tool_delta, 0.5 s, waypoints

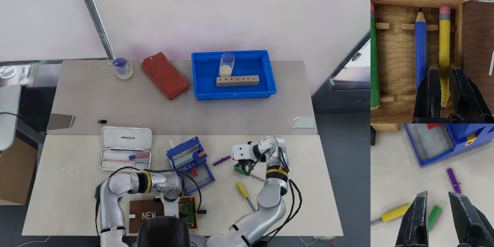R 180 903 262, -56 82 -7, -13 0 99, 20. L -68 1020 101, -12 90 -41, -99 -16 -6, 9. Camera 1039, 0 91 42, 100 0 0

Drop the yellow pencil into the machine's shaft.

R500500501500501500501 L514499467499500502491
